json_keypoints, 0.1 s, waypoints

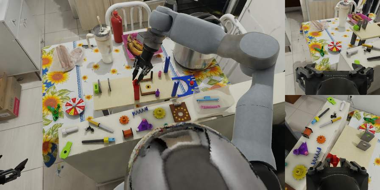R 520 -49 302, -23 44 -87, 90 44 -1, 27. L 293 468 295, 73 -30 -61, -37 -93 2, 102. Camera 4 48 1019, 51 -13 -85, -25 -97 0
{"right": {"points": [547.3, -101.9, 406.2, 499.3, -59.2, 302.2, 541.2, -38.8, 301.7]}, "left": {"points": [204.9, 504.5, 367.8, 270.5, 411.5, 295.9, 315.3, 524.8, 293.5]}}

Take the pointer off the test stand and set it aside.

{"right": {"points": [545.2, -101.6, 403.3, 510.2, -52.3, 299.2, 528.2, -43.6, 299.2]}}
